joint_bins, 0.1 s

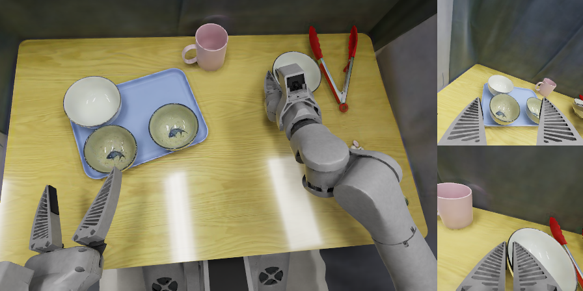R joints -65 -23 -24 -120 37 -60 -40, 626 -148 54, 83 -3 -56, 12 -97 22, 12. L joints 141 -17 -9 -168 -18 32 -11, 355 255 179, 93 -1 -37, 12 -94 32, 119. Camera 273 63 640, 28 -9 -96, -8 -99 7

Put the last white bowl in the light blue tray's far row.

130 129 129 123 131 121 127 0 128 128 128 128 128 128 128 253
